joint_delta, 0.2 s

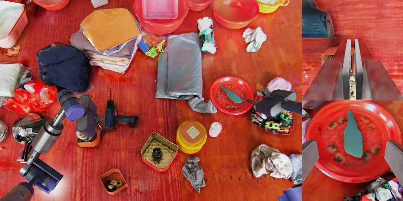R joints 95 -34 -81 -88 78 59 -29, 582 -521 156, 60 40 -69, 55 -83 -1, 63. L joints 50 85 -65 -98 -36 120 33, 449 211 150, 0 -21 -98, -100 -1 0, 3. Camera -20 -24 1284, 47 0 -88, -3 -100 -1

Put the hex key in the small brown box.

R500500500500500500500501 L535531544425526551439497
